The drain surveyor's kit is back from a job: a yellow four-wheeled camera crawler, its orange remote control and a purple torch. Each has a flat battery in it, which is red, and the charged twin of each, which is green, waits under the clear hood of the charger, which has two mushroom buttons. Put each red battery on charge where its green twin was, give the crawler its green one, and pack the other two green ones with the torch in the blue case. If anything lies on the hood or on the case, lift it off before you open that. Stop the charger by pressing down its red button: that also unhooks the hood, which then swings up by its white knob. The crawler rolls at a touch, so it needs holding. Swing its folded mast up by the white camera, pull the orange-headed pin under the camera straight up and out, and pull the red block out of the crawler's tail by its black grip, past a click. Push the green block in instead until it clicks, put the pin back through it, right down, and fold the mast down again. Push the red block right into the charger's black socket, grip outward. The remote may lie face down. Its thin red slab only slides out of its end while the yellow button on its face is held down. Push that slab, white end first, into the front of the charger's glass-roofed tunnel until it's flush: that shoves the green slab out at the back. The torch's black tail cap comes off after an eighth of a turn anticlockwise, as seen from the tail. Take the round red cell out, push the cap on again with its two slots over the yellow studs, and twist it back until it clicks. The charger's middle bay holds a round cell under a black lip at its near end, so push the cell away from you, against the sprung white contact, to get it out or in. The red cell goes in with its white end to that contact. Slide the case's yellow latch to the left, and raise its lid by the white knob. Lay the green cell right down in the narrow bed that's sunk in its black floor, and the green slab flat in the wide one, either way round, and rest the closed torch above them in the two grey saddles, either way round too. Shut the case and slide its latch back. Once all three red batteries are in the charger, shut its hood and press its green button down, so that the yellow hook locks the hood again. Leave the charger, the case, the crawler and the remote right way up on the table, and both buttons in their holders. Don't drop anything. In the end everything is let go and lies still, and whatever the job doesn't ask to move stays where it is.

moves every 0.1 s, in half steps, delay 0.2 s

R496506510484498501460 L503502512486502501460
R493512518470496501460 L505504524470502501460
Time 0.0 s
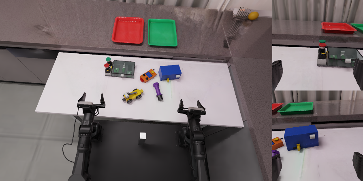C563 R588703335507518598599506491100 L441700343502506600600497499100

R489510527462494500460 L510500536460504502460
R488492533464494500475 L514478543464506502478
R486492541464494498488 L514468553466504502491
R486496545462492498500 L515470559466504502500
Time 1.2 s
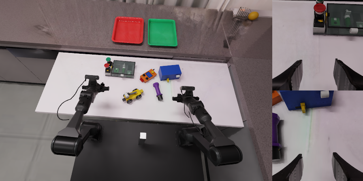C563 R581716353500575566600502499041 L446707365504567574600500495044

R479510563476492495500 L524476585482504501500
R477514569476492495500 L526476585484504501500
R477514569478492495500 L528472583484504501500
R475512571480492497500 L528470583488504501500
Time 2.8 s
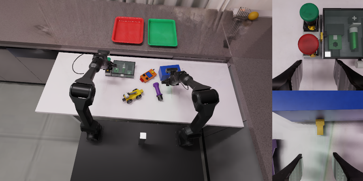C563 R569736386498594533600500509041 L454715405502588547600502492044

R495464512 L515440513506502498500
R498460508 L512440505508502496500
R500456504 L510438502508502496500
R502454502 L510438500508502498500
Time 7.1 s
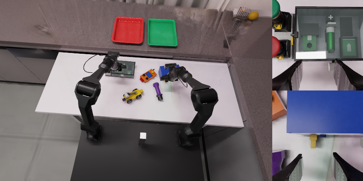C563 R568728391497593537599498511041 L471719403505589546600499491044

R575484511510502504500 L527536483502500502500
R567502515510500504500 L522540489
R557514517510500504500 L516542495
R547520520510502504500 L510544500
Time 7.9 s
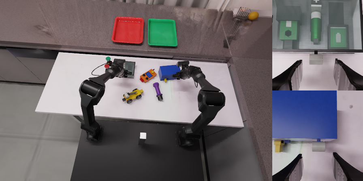C563 R586725395496589545599498512041 L480729398505588547600499492044

R499526516502504504500 L492524510
R499518514502504504500 L492518508
R499516514504504504500 L492516510
R499516516504504504500 L493516512
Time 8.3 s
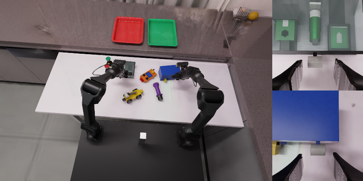C563 R586729396496590544599498512041 L480733399505589546600499492044

R499516518504502504500 L495518512
R499514514 L493514512
R499508512 L493506512
R501502512504504502500 L492502510
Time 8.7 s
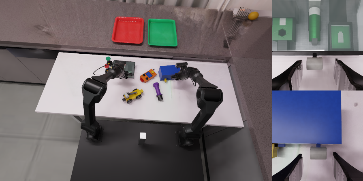C563 R586732397495590544599499513041 L480736400505589546600499491044

R501498512504504502500 L492500510
R500498510504504502500 L492498510
R502498510504504502500 L492498508
R502500508504504502500 L494498508
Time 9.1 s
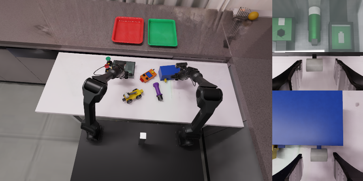C563 R586732398495590544599499512041 L480736400504589546600499491044

R502500506 L496500504
R500500504
hold
hold
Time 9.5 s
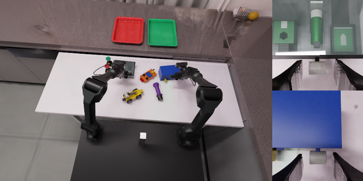C563 R586732399495589545599499512041 L479736401504588547600501491044

hold
hold
R500500498500502500476 L498500498500500500473
R500500498502504500476 L498500498500500500473
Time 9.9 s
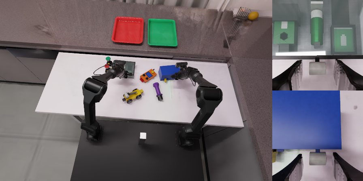C563 R586732399495589546599499511041 L479736401504588547600501491044

R502502498502504500489 L498500498500500500486
R502502498500502500495 L500500498498500500495
R502502498500502500495 L500500498498500500495
R500500498500500500495 L500500498500500500495
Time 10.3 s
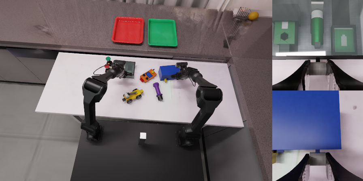C563 R586732399496588547600500510022 L479736401504588547600501491022

R500488504502500500505 L502486498502500500505
R498476510504500500500 L502474498504500500500
R497464520506500502500 L502462502508502500500
R497452528508500502500 L502448504510500500500
R496442540512500501500 L503430512514500497500
R494438546514500501500 L503416518518500497500
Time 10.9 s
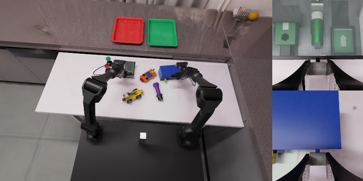C563 R586731399496588546600500510022 L479735401504588547600501491022

R495438554514500501500 L501404530520500499500
R495442556514500501500 L502398540522500499500
R493452558514500501500 L504400552524500499500
R495460558512500501500 L505402562526502497500
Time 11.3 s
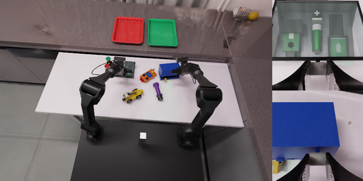C563 R585723406495586551600500510022 L479725403504585553600500491022

R493468560510500502500 L507406574528502497500
R493474560510500502500 L508408584530502497500
R493482558510500502500 L508422590530502497500
R493488558508500502500 L508438590528502497500
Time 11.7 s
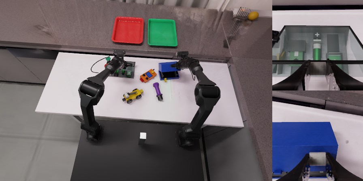C563 R584717416495582557600500509022 L480713411504580560600501492022

R493494558508500502500 L510452590524502497500
R493498556508500502500 L510462590524502499500
R496500536 L507476564518502499500
R495504532504500502500 L507484558516502499500
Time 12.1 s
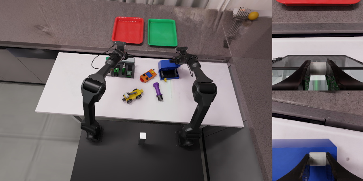C563 R583716426494579562600500509022 L481704424506571570600500492022

R495506532506500500500 L507488556516502499500
R495506532 L507488558516502499500
R497504522 L506492540512502499500
R499504516502500500500 L506494534510502500500
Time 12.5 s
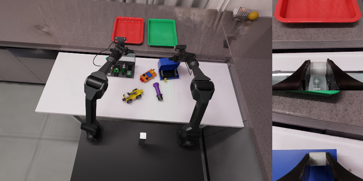C563 R582717431494577564600500509022 L482702433506567574600500492022

R499504514 L505496530508502500500
R499504514502498500500 L505496530508502500500
R499504512 L505498526508502500500
R498502510502498500500 L505498524508502500500
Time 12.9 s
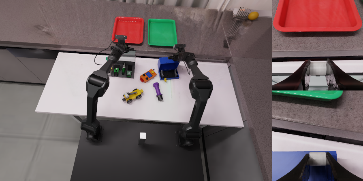C563 R582718435494575566600500509022 L483702439506563577600500492022

R496502508 L505496522508502500500
R496502508 L505496522508502500500
R496500508 L505496520506502500500
R496498504 L503496514
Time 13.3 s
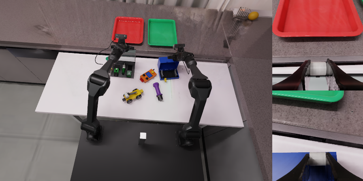C563 R582719437494574567600500509022 L483703442507561579600500492022

R498496498 L502494508
R498494496 L502494504
R498494496 L502494504
R498494496 L502494502
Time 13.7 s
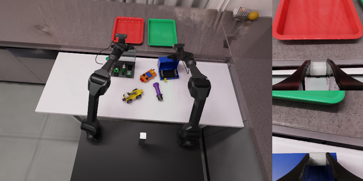C563 R581720438494574567600500509022 L483703444507560580600500492022

R498496496 L502494502
R498496496 L502494502
R498496496 L502494502
R498496496 L502494502
R500496498 L502494502
L502494500
